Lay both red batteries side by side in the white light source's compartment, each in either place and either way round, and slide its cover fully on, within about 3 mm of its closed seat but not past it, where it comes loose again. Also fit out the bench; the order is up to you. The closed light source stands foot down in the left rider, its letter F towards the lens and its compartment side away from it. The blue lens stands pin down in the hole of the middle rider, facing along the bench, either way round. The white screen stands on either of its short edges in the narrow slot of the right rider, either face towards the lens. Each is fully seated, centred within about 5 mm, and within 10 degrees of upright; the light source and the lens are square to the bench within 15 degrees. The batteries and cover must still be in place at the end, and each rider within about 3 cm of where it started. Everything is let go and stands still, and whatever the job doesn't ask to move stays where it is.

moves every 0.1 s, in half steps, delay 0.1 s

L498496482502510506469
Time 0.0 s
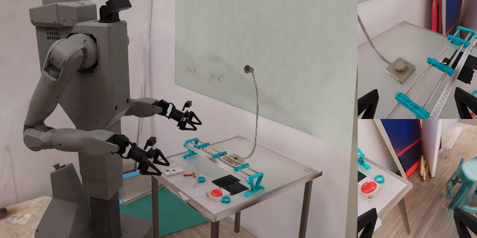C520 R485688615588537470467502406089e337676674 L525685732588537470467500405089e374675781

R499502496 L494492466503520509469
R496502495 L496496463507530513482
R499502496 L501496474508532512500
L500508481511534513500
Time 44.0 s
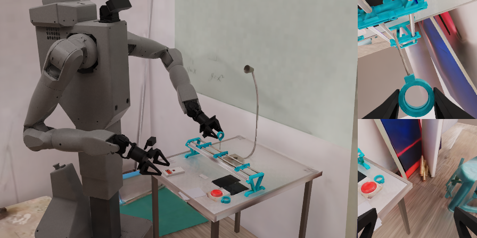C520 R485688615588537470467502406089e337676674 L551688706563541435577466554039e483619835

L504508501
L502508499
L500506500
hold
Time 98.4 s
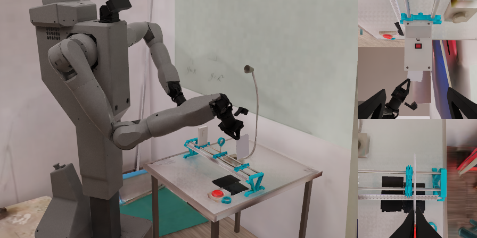C520 R567675664542586527558497419002e442665658 L518680750549551429582500557072e451585863

R498524520
R498522501
R499516496
R498510501
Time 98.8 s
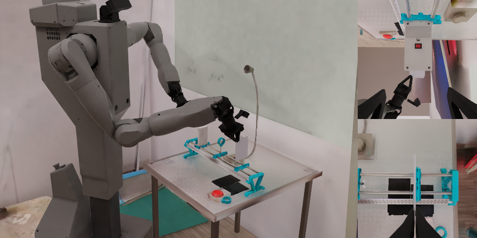C520 R567679668540587529558500418002e443665664 L518680750549551429582500557072e451585863

R498508501
R498504501
R498504501
hold
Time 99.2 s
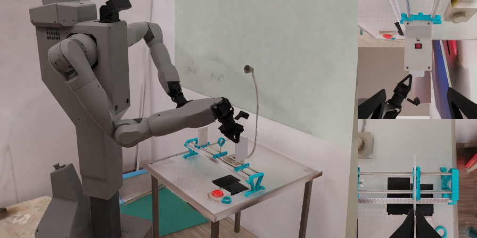C520 R566680667540587528558500418002e442665664 L518680750549551429582500557072e451585863

hold
hold
hold
R501506502
R501512502
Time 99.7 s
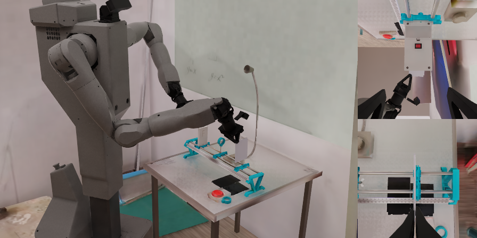C520 R566681667540587528558500418002e442665664 L518680750549551429582500557072e451585863

R501514504
R501516502
R501516502
R499510503
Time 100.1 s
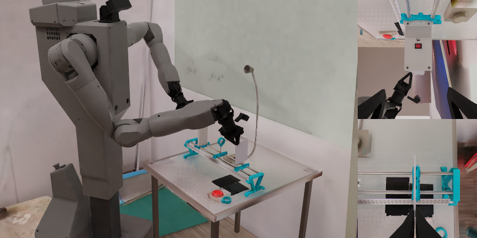C520 R567683668540588528558500418002e442665665 L518680750549551429582500557072e451585863

R499506503
hold
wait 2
R500504500
R498512501
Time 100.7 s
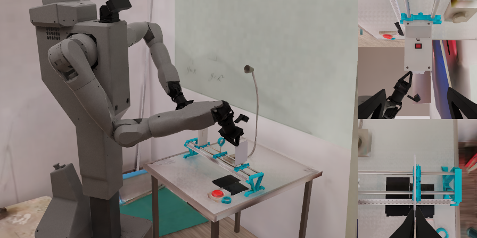C520 R567684668539588528558500419002e441665666 L518680750549551429582500557072e451585863

R498512501
R499516503
R499516503
R501514502
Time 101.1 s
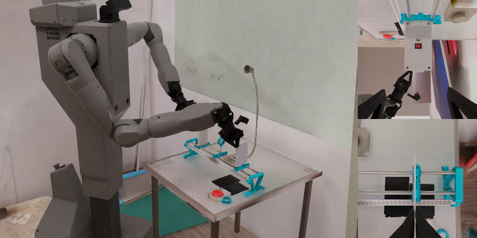C520 R567686668540587528558500418002e441666666 L518680750549551429582500557072e451585863

R501514504499500503500
R503510508498498507500
R505506507495500510500
R502508506496500508500
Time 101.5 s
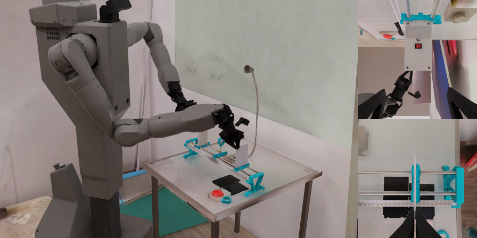C520 R567688668538588527558500418002e442665666 L518680750549551429582500557072e451585863

R501504502
R498506501
R498506501
R497506499
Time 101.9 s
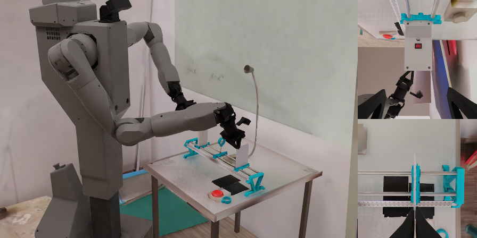C520 R568688669537589525558499419002e443664666 L518680750549551429582500557072e451585863

R497506499
R498504501
R496504501
R498504501
hold
hold
R500500500
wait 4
R500500500500500500539
R500500500500500500539
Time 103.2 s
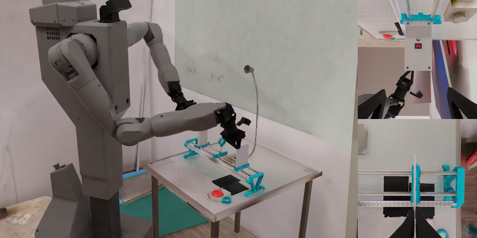C520 R568688669536590526558500419007e443664666 L518680750549551429582500557072e451585863

R502500499499500498528
R504492499499500498508
R504492499
R503492497
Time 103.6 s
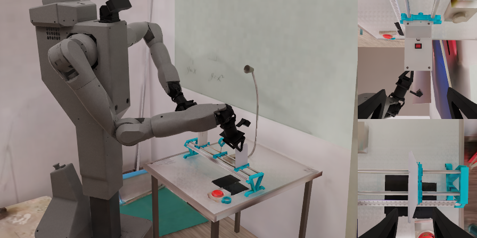C520 R567690669535590526558501419040e443664666 L518680750549551429582500557072e451585863

R502496499
R491470493
R480444486
R478428474
R480428469
R482426474
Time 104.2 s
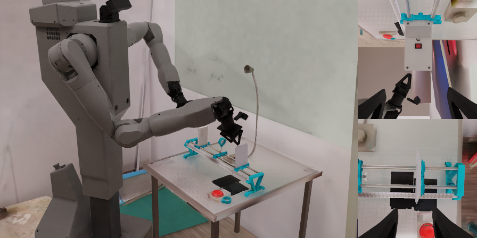C520 R563680667534590527559502419040e443665663 L518680750549551429582500557072e451585863

R484424484
R493452492
R500480500
R501498502
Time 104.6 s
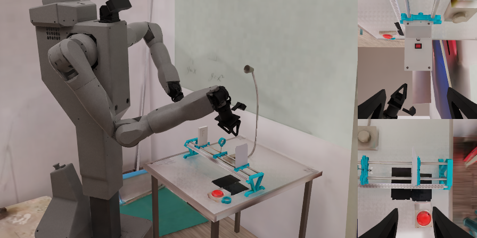C520 R561668664536590526559500419040e444664662 L518680750549551429582500557072e451585863

hold
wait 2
L515516482
L528532465
L536540451
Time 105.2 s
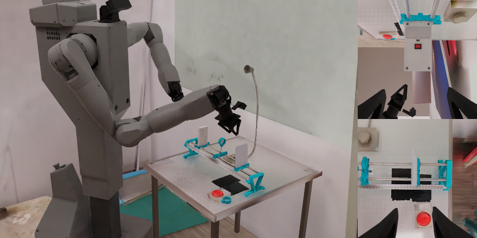C520 R561668664536590526559500419040e444664662 L519682749549551430582500558072e452586863

L531538449
L520522467
L519518474
L517518475
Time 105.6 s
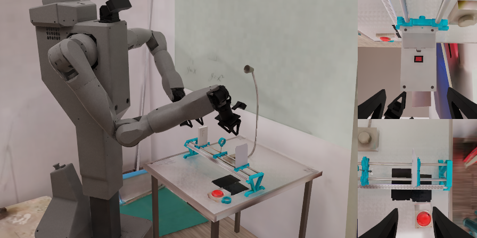C520 R561668664536590526559500419040e444664662 L523688741549551429582501557072e457597859

L519516481
L514512478
L512510481
L511510483
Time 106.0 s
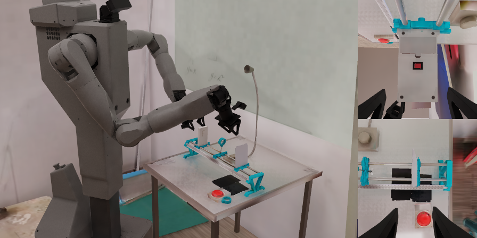C520 R561668664536590526559500419040e444664662 L526691738549551429582501557072e459601858

L509506488
L507506489
L509506488
L510508486
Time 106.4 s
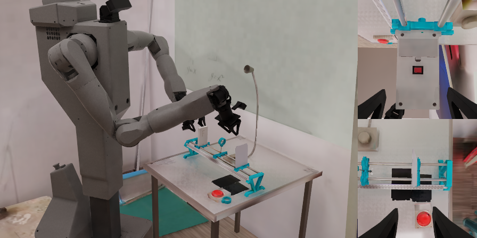C520 R561668664536590526559500419040e444664662 L527692737549551429582501557072e460604856

L510506486
L507504491
L504502494
hold
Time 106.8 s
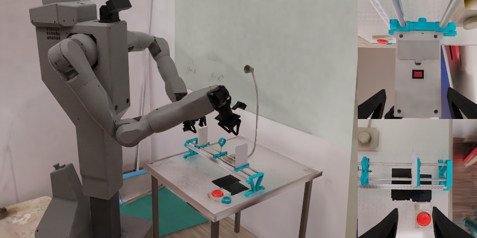C520 R561668664536590526559500419040e444664662 L528693735549551429582501557072e462606855

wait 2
L505500496
L509498495
L507498495500500500492
L503500497500500500492
